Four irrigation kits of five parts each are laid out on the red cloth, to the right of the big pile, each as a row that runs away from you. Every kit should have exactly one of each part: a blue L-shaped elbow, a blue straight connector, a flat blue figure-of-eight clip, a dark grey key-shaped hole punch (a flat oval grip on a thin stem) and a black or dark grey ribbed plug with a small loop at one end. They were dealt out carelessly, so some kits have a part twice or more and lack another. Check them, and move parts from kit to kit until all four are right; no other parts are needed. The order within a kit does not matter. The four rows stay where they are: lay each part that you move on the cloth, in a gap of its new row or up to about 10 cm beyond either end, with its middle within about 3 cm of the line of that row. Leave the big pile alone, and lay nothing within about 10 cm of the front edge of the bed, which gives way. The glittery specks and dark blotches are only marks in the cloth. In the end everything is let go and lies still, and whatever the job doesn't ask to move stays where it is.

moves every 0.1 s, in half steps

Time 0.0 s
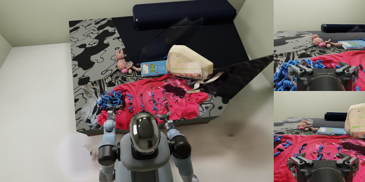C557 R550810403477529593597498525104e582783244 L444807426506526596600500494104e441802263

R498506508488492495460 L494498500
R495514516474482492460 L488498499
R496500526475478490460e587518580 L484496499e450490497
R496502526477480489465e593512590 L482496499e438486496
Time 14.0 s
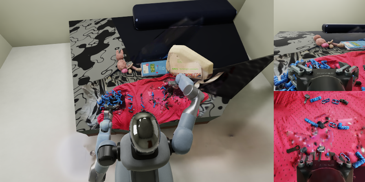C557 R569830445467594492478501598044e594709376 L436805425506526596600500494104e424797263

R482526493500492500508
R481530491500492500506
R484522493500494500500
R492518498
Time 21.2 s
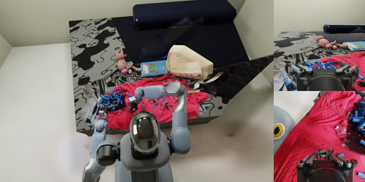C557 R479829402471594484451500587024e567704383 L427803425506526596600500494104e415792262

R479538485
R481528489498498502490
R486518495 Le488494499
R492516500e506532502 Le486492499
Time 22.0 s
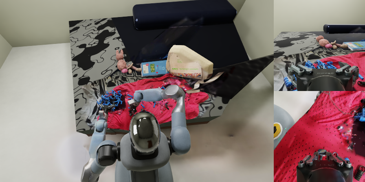C557 R476839400471594482450501586024e567716384 L427803425506526596600500494104e413792262

R496516500e506530498
R498512498e510530499
R496506496
hold
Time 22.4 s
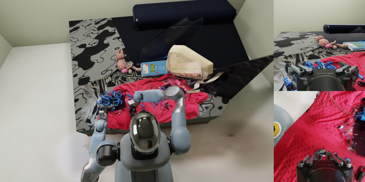C557 R476841400471594482449501586024e568720384 L427803425506526596600500494104e413791262

hold
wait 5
R500500500500500500514
R500500500500500500513
R500500500500500500510
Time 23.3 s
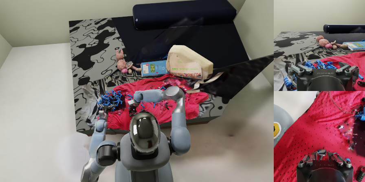C557 R476841400471594482450501586034e568720384 L427803425506526596600500494104e413791262

hold
hold
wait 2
R500474500500502500500
R500448500500506500500
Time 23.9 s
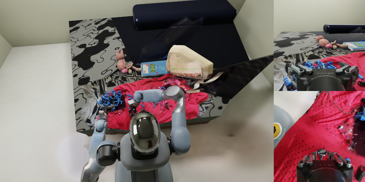C557 R476840400471594482450501587035e569719384 L427803425506526596600500494104e413791262

R499434524500522500500
R502438540500534500500e538484494
R504462560502534500500e528500496
R502484568502532502500
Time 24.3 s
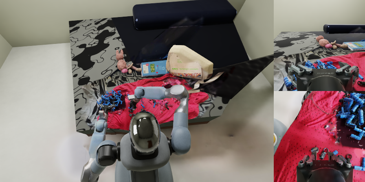C557 R476829409468594489471501596035e574716383 L427803425506526596600500494104e413791262

R505498556500524500500
R508502559500524500500
R506502561500526500500
R507502557500526500500
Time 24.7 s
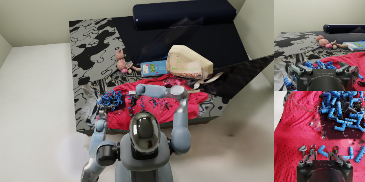C557 R478829421466594495489501599035e574718383 L427803425506526596600500494104e413791262

R502500532500514500500e488490501
R500502526500510500500e486484503
R506502532502512498500
R510502535502514500500
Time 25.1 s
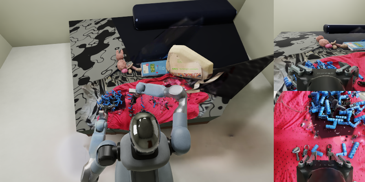C557 R478829427466594498498501600035e572717383 L427803425506526596600500494104e413791262

R505502524500510500500
R503502518500508500500e488486501
R501500516500508500500e484480503
R509500521502506498500
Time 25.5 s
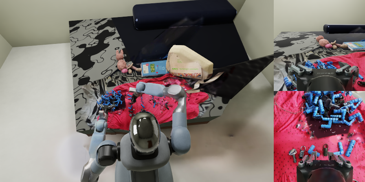C557 R478830429465594499503502600035e570716383 L427803425506526596600500494104e413791262

R507500522502506498500
R505500518502508500500
R503500510
Re492490502
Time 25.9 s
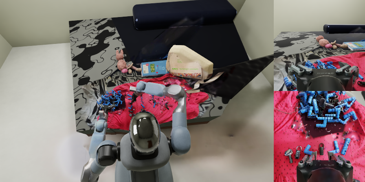C557 R479830433465594502507501600035e570716383 L427803425506526596600500494104e413791262

Re490490501
R504500504
hold
hold
R494514502500498498491
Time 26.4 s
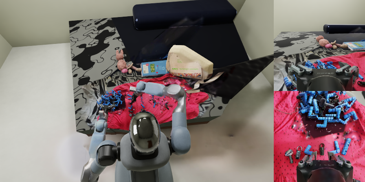C557 R478830433466594502507501600034e569715383 L427803425506526596600500494104e413791262

R488526503500498498491
R486532499498500500494
R492528500
R496522500
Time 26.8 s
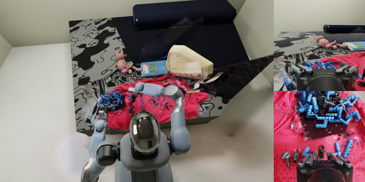C557 R476835433466594501507501600027e565719384 L427803425506526596600500494104e413791262

R500518500
R502518500e490500501
R502518500e488500501
R502516500
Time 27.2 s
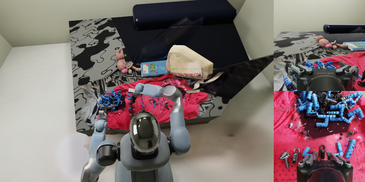C557 R476838433466594501506501600027e563720384 L427803425506526596600500494104e413791262

R502512502
R500510498
R500504498
hold
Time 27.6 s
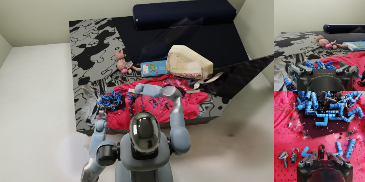C557 R476839433466594501507501600027e563720384 L427803425506526596600500494104e413791262

hold
R500502500500498500473
R500502500500498500473
R500502500500500500484
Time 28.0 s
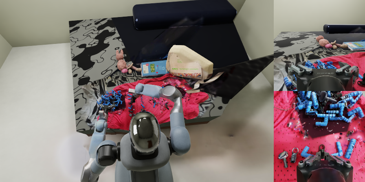C557 R476839433466594501506501600011e563720384 L427803425506526596600500494104e413791262

R500502498500500500490
R500500498500500500490
R500500498500500500490
R500478498
R500456498
R512440499
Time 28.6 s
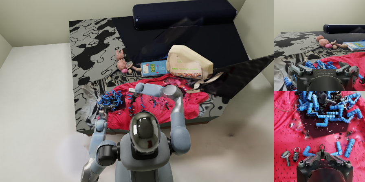C557 R477834433466594501506501600011e565717384 L427803425506526596600500494104e413791262

R526436494
R518462493
R498484494
R494496494
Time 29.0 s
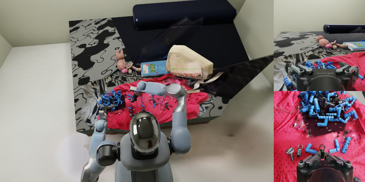C557 R480828432466594501506501600011e569712383 L427803425506526596600500494104e413791262

R496496500
R496496502
R496496502
R498496502
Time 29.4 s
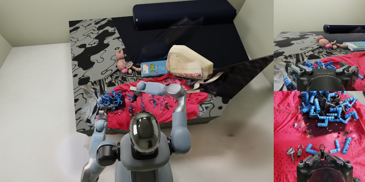C557 R480828432466594501506501600011e569712383 L427803424506526596600500494104e413791262

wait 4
R529500492500504500490
R557500481500506500490
R561502478500506500490
R558504472498506500490
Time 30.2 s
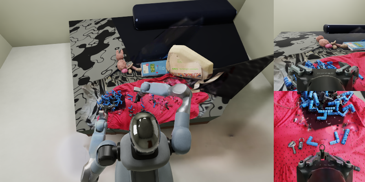C557 R490828429465594503511500599011e579710381 L427803424506526596600500494104e413791262

R564504470498506498490e545468483
R572504472500506498490e545462481
R549502479
R552504477498504500490
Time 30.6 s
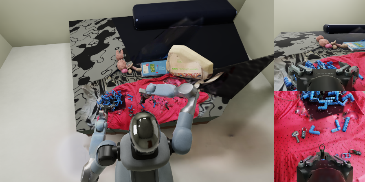C557 R501828426466594504514501599011e587705378 L427803424506526596600500494104e413791262

R560502474500506500490
R576504475500508498490e546472475
R548504477e521470485
R549504481500504498490
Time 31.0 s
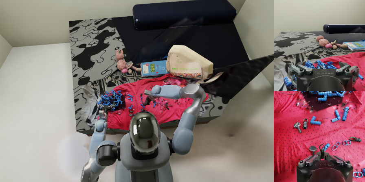C557 R512828422466594506519501598011e595701374 L427803424506526596600500494104e413791262

R562504476500508500490
R574504471498508500490
R550502477e525480480
R547502481500504498490e523480479
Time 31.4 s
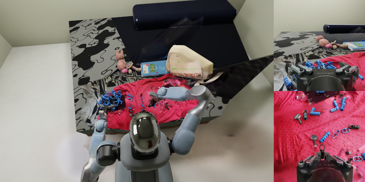C557 R525828418466594507524501597011e604698368 L427803424506526596600500494104e413791262

R559502478500506498490
R572506472500508500490
R549504479
R537516482498504500490
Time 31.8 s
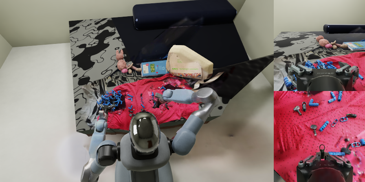C557 R536828414466594509528501596011e612697362 L427803424506526596600500494104e413791262

R533526484500506500490e510502493
R537532482500506498490e508502493
R529524482
R519514491498502500490
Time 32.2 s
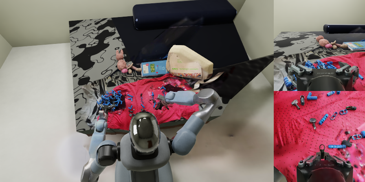C557 R542832412467594510531500595011e614697361 L427803424506526596600500494104e413791262

R508518493
R504522496
R504522496
R504520498
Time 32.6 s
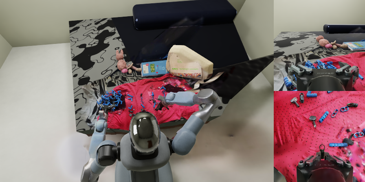C557 R542836412467594510532501595011e614699361 L427803424506526596600500494104e413791262

R502520498
R502520498
R502516498
R502510500
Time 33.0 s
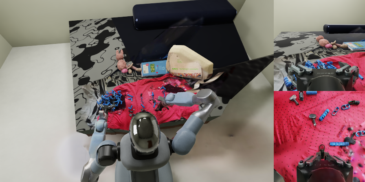C557 R543838412467594510532502595011e613701362 L427803424506526596600500494104e413791262

R500504500
hold
hold
R500504498
R500504498
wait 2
R502502498500500498537
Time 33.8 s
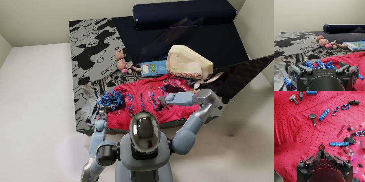C557 R543839412467594510532501595014e613701362 L427803424506526596600500494104e413791262

R502502498500500498536
R500500498500500500529
R500500498500500500510
hold
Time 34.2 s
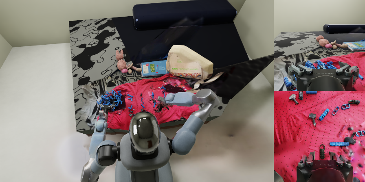C557 R542839412467594510532501595045e613701362 L427803424506526596600500494104e413791262

hold
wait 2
R502478500500504500500
R500454500500508500500
R487448513502520502500
